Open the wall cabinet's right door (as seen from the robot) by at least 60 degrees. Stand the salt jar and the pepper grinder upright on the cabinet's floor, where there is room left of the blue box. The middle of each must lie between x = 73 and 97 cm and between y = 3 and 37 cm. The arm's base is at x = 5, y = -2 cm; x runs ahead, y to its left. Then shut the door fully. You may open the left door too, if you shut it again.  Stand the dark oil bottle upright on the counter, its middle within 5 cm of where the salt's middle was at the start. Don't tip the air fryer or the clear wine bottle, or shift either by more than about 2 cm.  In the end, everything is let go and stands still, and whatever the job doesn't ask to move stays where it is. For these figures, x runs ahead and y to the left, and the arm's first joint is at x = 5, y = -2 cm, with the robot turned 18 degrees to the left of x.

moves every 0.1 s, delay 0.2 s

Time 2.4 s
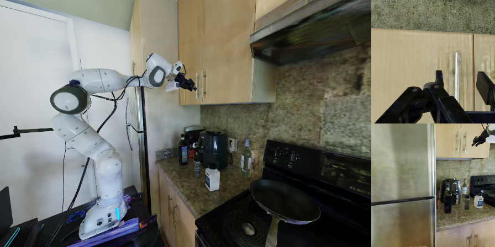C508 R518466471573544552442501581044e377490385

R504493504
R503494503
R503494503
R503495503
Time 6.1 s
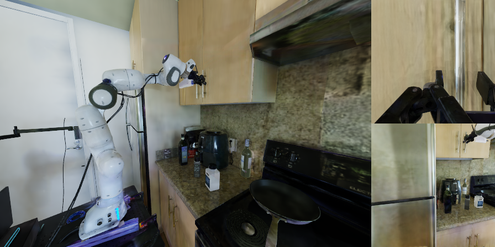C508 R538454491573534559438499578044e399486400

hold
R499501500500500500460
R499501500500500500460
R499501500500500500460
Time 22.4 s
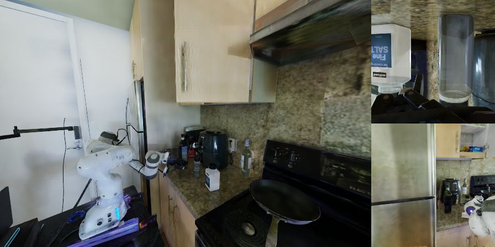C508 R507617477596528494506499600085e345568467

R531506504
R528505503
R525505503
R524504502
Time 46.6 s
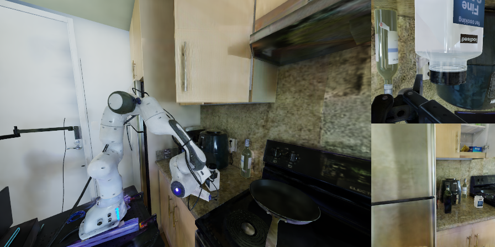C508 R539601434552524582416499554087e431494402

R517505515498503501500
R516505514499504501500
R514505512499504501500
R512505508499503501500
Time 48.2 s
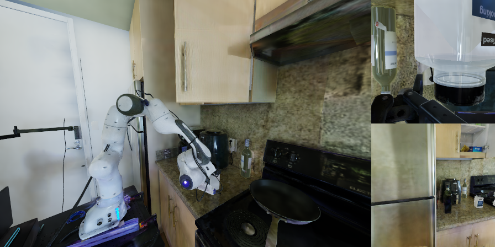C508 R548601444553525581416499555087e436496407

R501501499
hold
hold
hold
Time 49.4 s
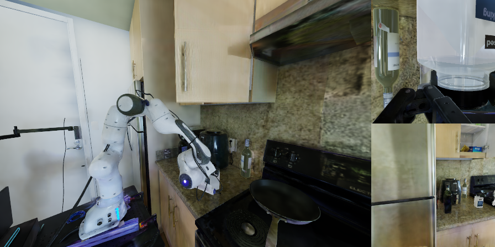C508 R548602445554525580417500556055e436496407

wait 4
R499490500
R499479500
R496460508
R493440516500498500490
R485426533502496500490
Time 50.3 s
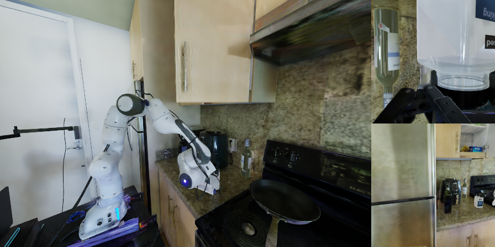C508 R548602445554526580417500556055e435496407

R478419546503495501490
R472418553503495501490
R468421555503494502490
R469421551503495502490
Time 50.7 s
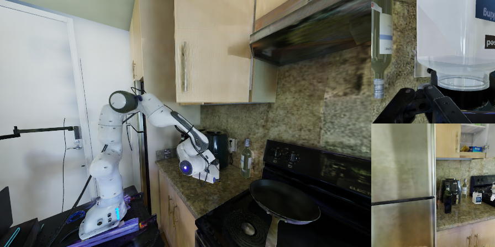C508 R548588453553527580416502555055e425492406

R471421546503496502490
R474419541503497502490
R476416538503497502490
R480413534504498501490
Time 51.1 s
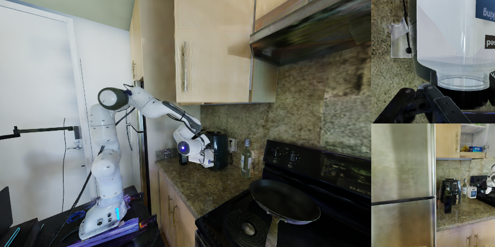C508 R541569468549527583414502551055e412487405

R484410531504499501490
R487408527504500501490
R489407524503500502490
R492406521503501502490
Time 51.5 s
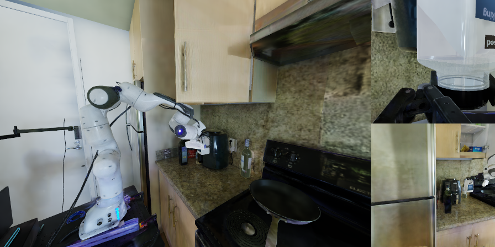C508 R536549479548527584413502549055e401486402

R494405518503501502490
R497404514503502501490
R498405511503503501490
R500405507504504502490
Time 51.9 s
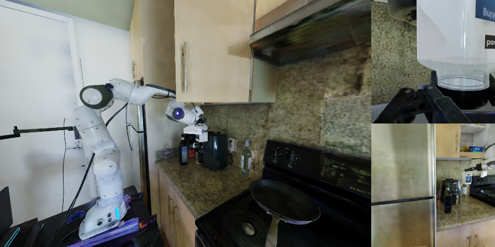C508 R534526485548527583413502549055e393486400

R502405505504504502490
R504405501504505502490
R506405498503505502490
R508406494503506502490
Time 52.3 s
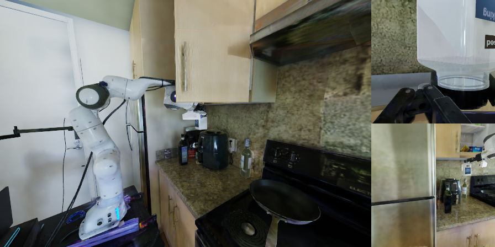C508 R533502487551527582415502552055e390486399

R509407491503506502490
R511408489503506502490
R512409488503506502490
R515411487503506503490
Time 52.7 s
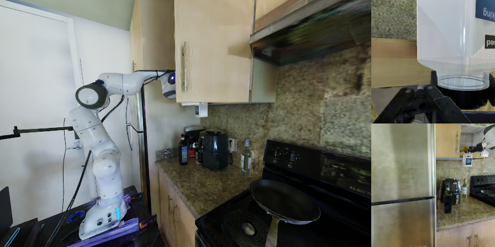C508 R534481486555526579417503556055e389486400

R517412486503506503490
R519415485502506503490
R520418484502506503490
R518432487502505503490
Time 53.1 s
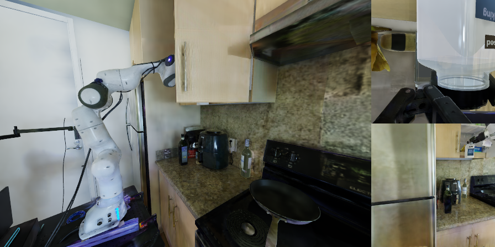C508 R536454481561525575422503562055e392486402

R517444489502504502490
R514463494502502502490
R511476497502502503490
R509485498501501503490
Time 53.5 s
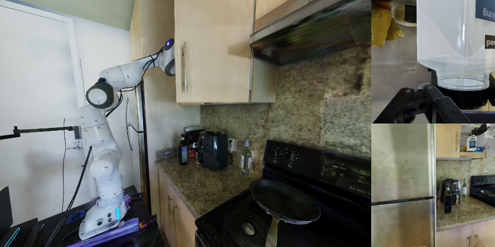C508 R538438477564525573424502565055e398486404

R506489498501501503490
R504489498
R503489497
R502489497
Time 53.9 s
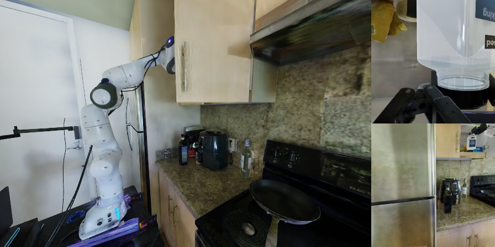C508 R540435477564525573425502566055e402486405

R501490497
R500492498
R500496499
hold
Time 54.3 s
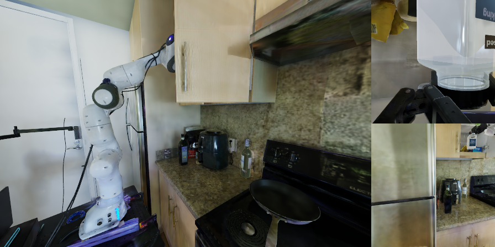C508 R541433476564526572425500566055e404486406

hold
hold
hold
hold
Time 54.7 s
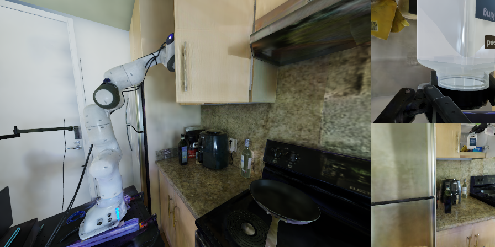C508 R541432476564526572425499566055e405486406

hold
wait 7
R508501504500502500490
R517501510500505500490
R530501517500508500490
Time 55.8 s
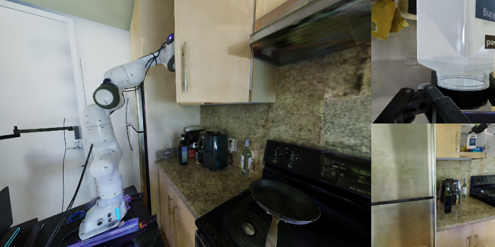C508 R541432476564526572425499566055e405486406

R540499524501510499490
R544496527502510499490
R548494528503510498490
R550491528503511498490
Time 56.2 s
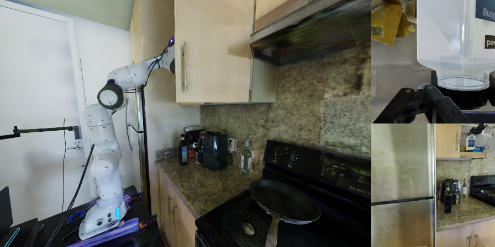C508 R547435479569528567430501571055e409487408

R548489526503510498490
R536488519504507498490
R533489516504506497490
R529490512503506497490
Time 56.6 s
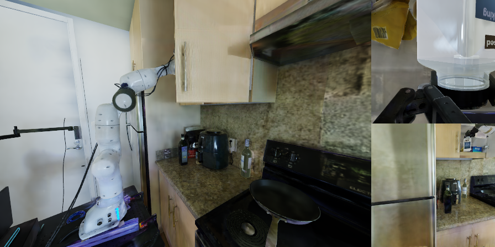C508 R558437487575529560438501578055e421491413

R527491511503506497490
R525492510503505498490
R523493509503505498490
R518494505502504498490
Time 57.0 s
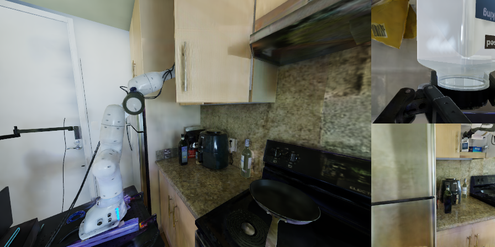C508 R565437491578528556442500581055e429495418

R513497502502503499490
R509500500
R507502497
R506503497
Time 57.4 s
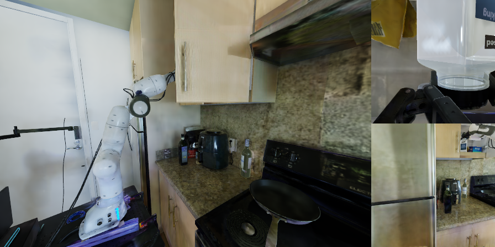C508 R569437494580527554444500583055e434498421

R505504497
R505504497
R503502496
R502502496
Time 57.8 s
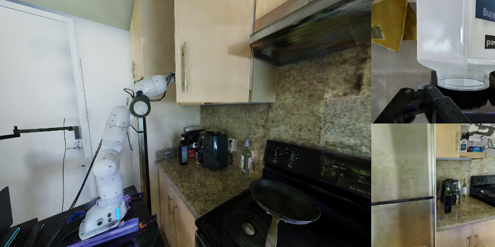C508 R570438494580527554444500583055e435498421

R502502496
R501502496
R501502496
R501502496
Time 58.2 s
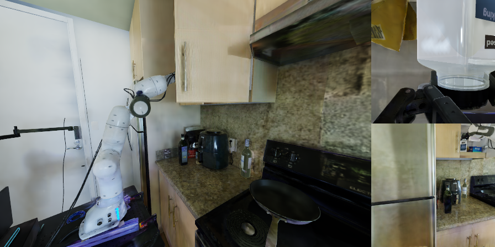C508 R570438494580526554444500583055e434498421

R501502496
R501501497
R501501497
R501501498
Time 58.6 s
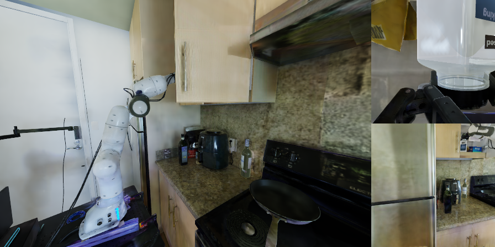C508 R570438494581525554445499583055e434498421

R501501498
R501501498
R501501499
hold
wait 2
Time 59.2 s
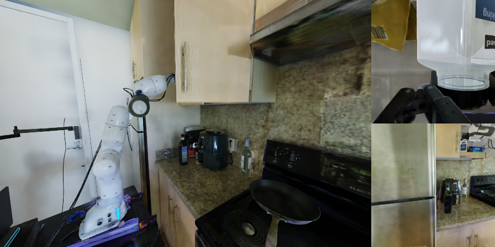C508 R571438493581525553445499584055e433497421

R500501500499500500520
R500501501499500500520
R500501501499500500520
R500502501499500500514
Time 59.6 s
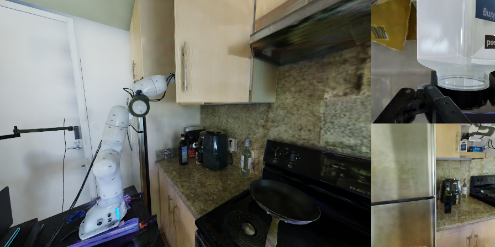C508 R571438493581525553445499584058e433497420

R501503502499499500505
R501504502
R501504502
R501504502
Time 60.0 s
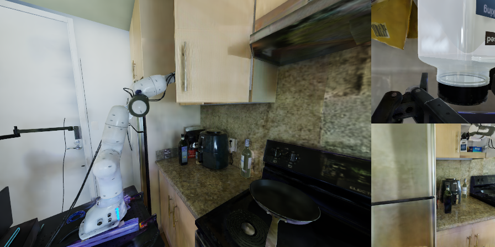C508 R570438492581525553445499584075e433497420

R501504502
R501503502
R500501502
hold
R493500496
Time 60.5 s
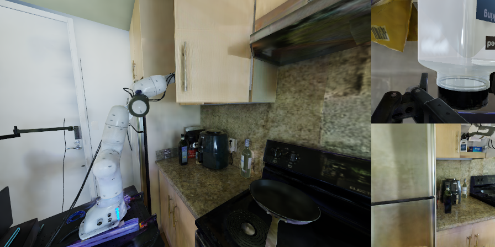C508 R571439493581525553445499584075e433497420

R487500492
R478499485
R469498481
R458498474
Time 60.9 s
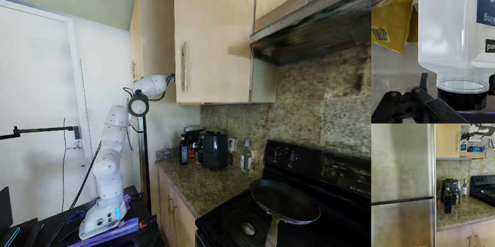C508 R570439492581526553445501583075e431496419

R451500469
R447503466
R445506464
R453508468
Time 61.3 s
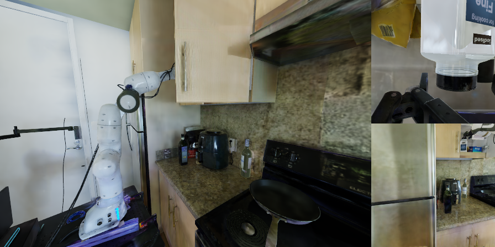C508 R561437487581526553444501583075e421491414

R462509473
R477509480
R489508486
R497506489503502500500
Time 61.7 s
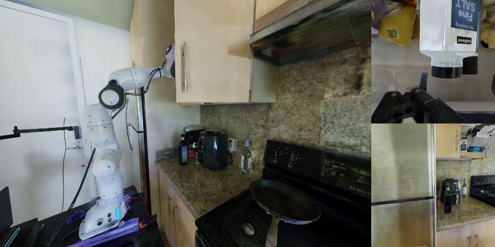C508 R548437480580527554444501583075e406487408

R501503491503502499500
R501500492503501499500
R500499493
R499498495
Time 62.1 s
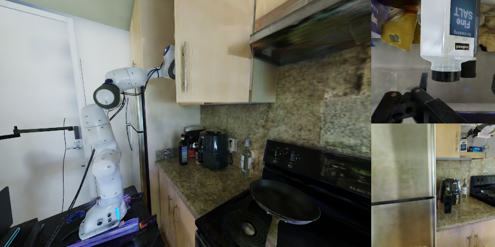C508 R546439479580527553444501583075e402486406

R498497498
R498498501
R499499503
R500500503
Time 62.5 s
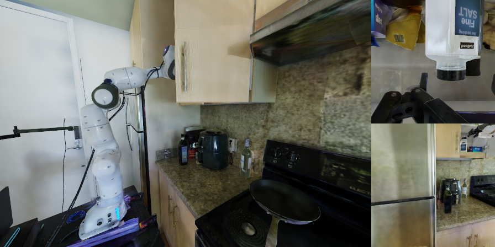C508 R546439476581525553445500584075e401486405

R500500503
R501500502
hold
hold
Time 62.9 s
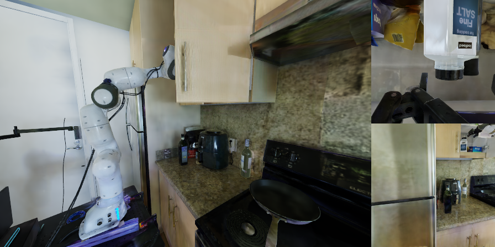C508 R546439477581525554445500583075e401486405

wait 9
R495506504499498502500
R490514507497495504500
R480531514494489507500
R470547517492485511500
R461560519490481512500
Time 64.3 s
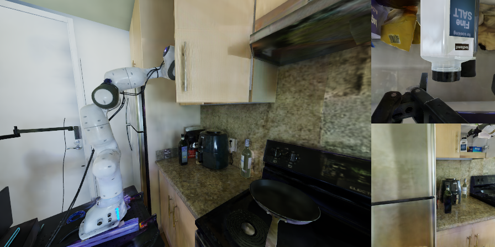C508 R545440479579526555443500582075e401486405

R454566519488479513500
R450571518487478512500
R449573517487478511500
R450574517487478510500
